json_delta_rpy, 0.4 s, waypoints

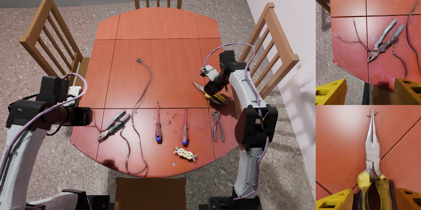R 529 -261 85, 31 19 -93, 71 -70 10, 45. L 283 281 264, 40 0 -92, 0 -100 0, 52. Camera -8 -20 876, 48 3 -88, 1 -100 -3

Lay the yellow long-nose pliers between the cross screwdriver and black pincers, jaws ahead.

{"right": {"position": {"x": 10.6, "y": 4.7, "z": -14.0}, "rotation": {"roll": 5.1, "pitch": 2.8, "yaw": 0.9}, "grip": 0.49}, "left": {"position": {"x": 0.1, "y": -0.5, "z": -0.4}, "rotation": {"roll": 0.0, "pitch": 0.3, "yaw": -0.2}}}
